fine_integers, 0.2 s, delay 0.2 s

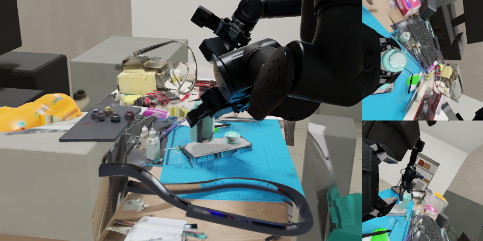R 232 -204 224, 0 100 0, 50 0 -86, 93. L 256 -17 92, 57 -47 -67, -64 -77 0, 58. Camera 56 1077 524, 21 -91 -37, -98 -22 0
23235,-20417,22377,-15296,-4099,-4182,9339,25584,-1711,9170,24897,-9051,11001,5785

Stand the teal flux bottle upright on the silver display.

23239,-20409,22404,-15295,-4098,-4171,9438,25499,-2032,6892,24861,-9089,10939,4468
